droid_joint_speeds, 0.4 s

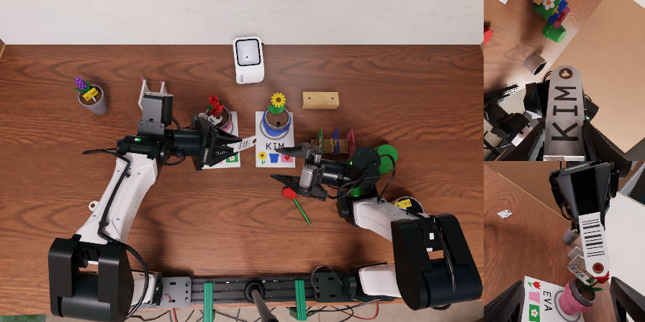R joints 7 89 23 63 -71 -42, 277 -57 201, 21 98 -4, 78 -14 61, 61. L joints -9 88 60 -27 67 -73, 310 41 235, 8 -94 -33, 61 -22 76, 27. Camera 32 51 926, 33 -3 -94, -2 -100 3

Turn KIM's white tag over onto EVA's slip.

[0.00, -0.39, 0.08, -0.97, 0.25, 0.09, 0.33, 0.04, 0.32, 0.66, -0.47, -0.43, 0.64, 1.00]
